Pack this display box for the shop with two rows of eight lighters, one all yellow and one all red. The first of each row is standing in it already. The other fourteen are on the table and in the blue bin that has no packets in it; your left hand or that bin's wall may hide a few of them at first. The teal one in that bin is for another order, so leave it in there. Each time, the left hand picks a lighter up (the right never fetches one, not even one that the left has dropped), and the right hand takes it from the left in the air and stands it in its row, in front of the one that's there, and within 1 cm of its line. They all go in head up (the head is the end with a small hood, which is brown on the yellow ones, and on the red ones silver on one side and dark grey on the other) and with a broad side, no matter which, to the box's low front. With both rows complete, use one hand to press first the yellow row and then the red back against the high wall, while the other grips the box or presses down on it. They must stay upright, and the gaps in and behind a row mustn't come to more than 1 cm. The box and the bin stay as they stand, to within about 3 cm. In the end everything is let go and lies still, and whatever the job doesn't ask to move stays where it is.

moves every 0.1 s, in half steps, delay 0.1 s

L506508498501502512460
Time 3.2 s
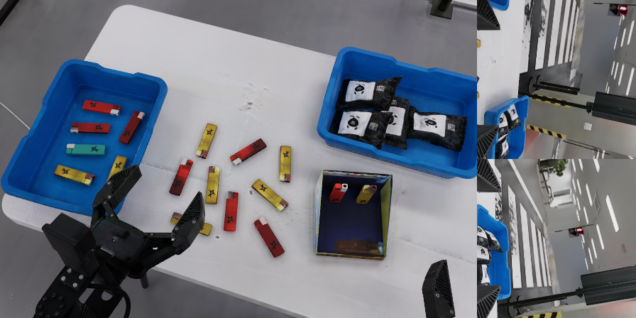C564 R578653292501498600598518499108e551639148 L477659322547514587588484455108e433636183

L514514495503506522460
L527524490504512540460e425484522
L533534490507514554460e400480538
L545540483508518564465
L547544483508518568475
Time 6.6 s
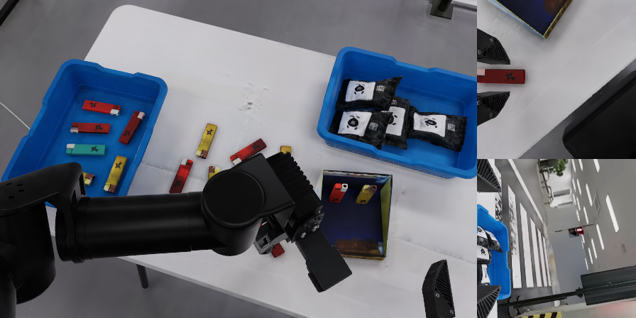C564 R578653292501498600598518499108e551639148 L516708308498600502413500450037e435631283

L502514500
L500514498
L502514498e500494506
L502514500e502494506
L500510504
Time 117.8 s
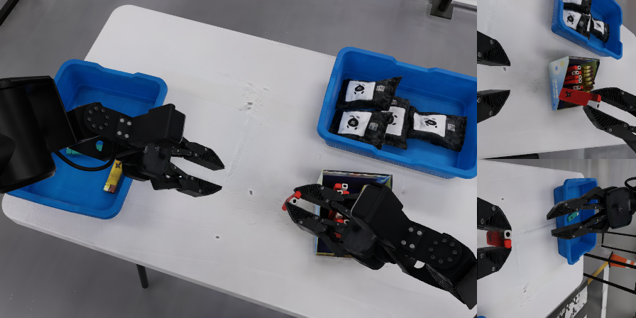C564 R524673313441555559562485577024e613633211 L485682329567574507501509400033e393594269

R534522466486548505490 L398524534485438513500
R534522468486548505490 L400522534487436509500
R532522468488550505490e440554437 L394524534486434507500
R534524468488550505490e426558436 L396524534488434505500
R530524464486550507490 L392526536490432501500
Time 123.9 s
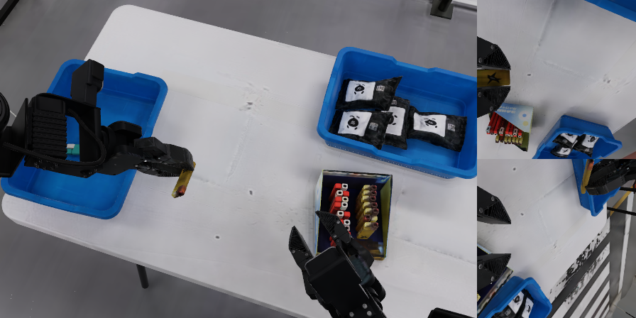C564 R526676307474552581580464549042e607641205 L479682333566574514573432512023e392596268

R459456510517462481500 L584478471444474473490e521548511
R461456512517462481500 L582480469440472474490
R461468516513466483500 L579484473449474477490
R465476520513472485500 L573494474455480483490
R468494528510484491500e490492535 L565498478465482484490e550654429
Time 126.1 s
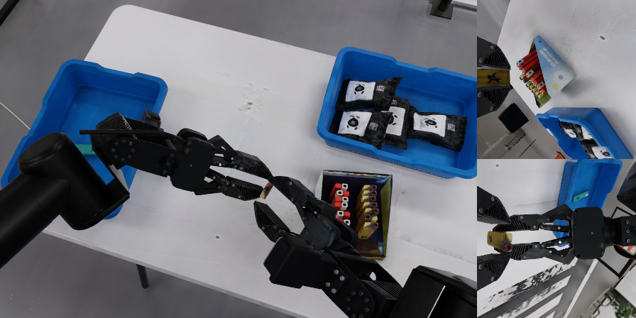C564 R511668317453547575548442566042e610632224 L510677323584554496541441570023e408632259

R502494504500500500470 Le521528481
R502498502500500500478 Le521528481
R504496504502500500489
R504496504502500500489 L500498498500500500515
R504498504500502500489 L500500498500500502515
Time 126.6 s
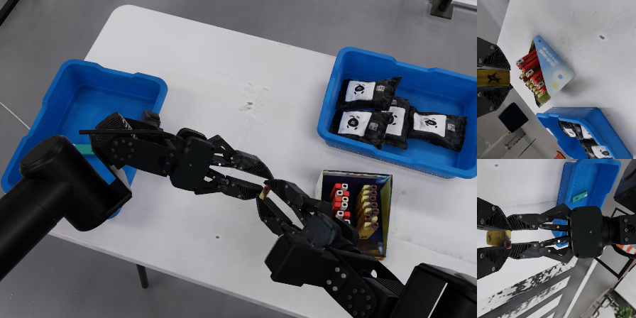C564 R510668317452547574548443567024e610631224 L510677324584554496541441570024e409635257

R508494496 L490494499500500502512e517524481
R507492488 L480486501500500500505e515524477
R521496481498506504490 L478480507510502501500
R530500472494512506490 L481480511520508505500
R546512467489524511490 L503488516537516508500e516510505
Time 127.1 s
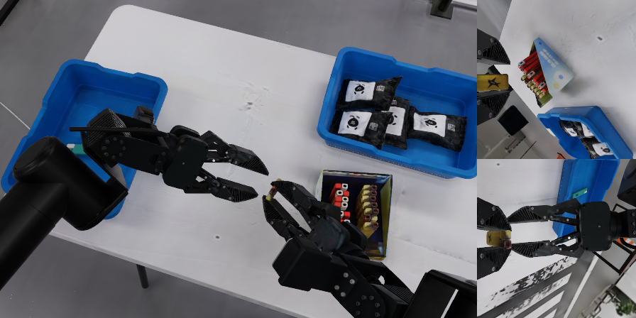C564 R514666315455546576551444565023e611632221 L507675323583556496544439566036e411637255

R554518469485534517490 L523498521551520511500e531518512
R564530468481540521490 L541502522557524511463
R568532470479544523490 L547506523561528514463
R570536470479546523490 L553510521561532516473
R568534470481548525490e455544415 L555508521559534517492
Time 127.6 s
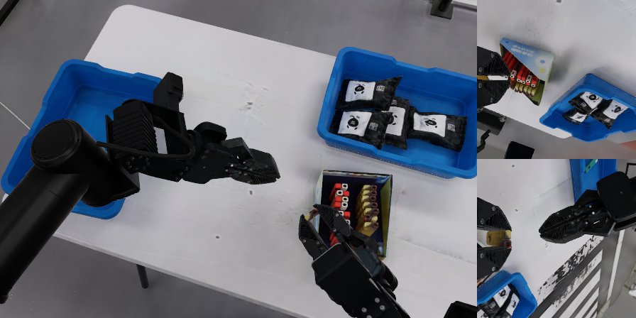C564 R530672307474552581579463549023e609639204 L515676328577564508562424519004e417638261

R568536468479548525490e447540415 L556506525555536521500
R568536466477546525490 L556506525553536523500
R570534470479546523490 L560504526553538523500
R572534472479548523490 L559506523552540525500
R563542478481542521490 L562504524548544527500
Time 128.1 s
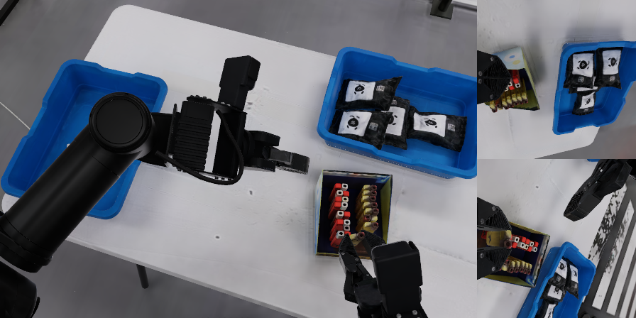C564 R547680300496563578598489515023e597648187 L529680333567573517572443460000e428636273

R555546489485536517490 L561504522546546527500
R536554506491524511490 L562502526542548530500
R521562521494512506490 L562504524538550532500
R508566530496504504490 L556506525534544528500
R502562536e487508525 L547512521529536524500
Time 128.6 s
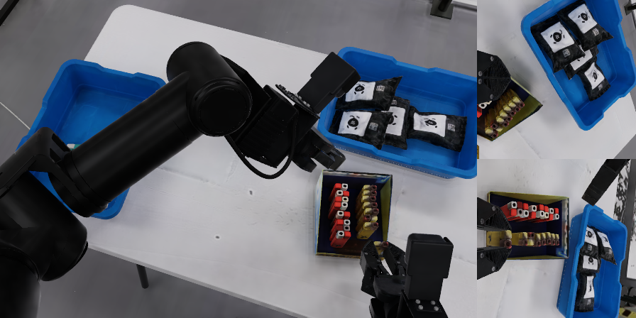C564 R558694302506570571600500492023e587651183 L545684338553583519550487414000e443626289

R498546528e487508521 L531516514521524517500
R495534518 L523512509512514507500
R497516510 L510506507506504502500
R496506502 L508498504
L508494504
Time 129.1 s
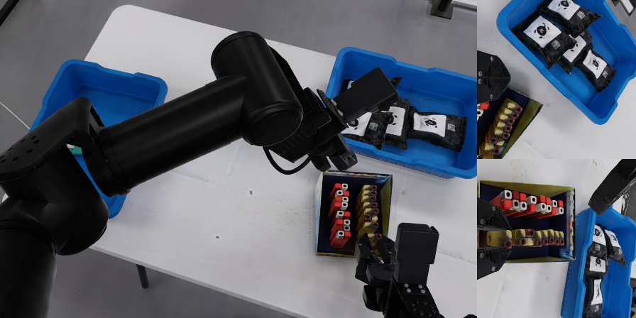C564 R559701307506570571600500492023e586652186 L548687340548585521540500408000e449621294

R496502498 L508494504
R496502498 L508494504
L508494504
L506496502
L504496502
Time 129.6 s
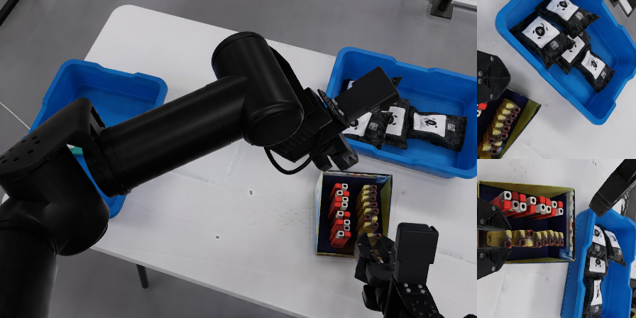C564 R558701307505570571600500492023e586652186 L549687340548585521540500408000e450621293

hold
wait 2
R500504504
R500508508
R503506510
R503506510
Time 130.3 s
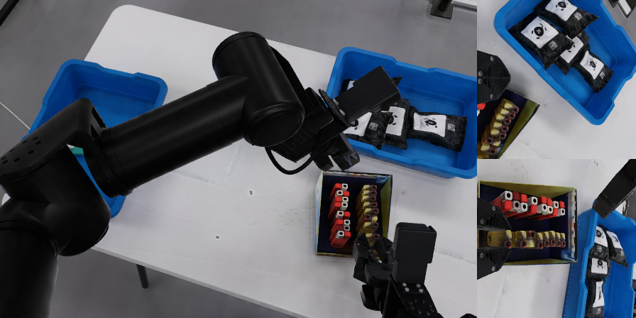C564 R558703307505570571600501492023e586652187 L549687340549585521540500408000e450621293

R503508512500498500490
R503508510
R500500500
R500500500500500500490
hold
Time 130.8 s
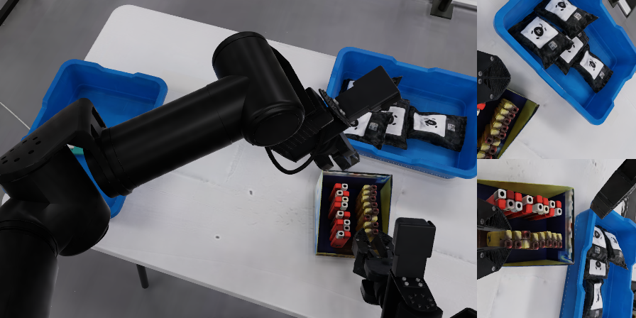C564 R558703309504570571600501493023e586652188 L549687340549585521540500408000e450621293

hold
hold
hold
R502500500500500500514
R502500500500500500508
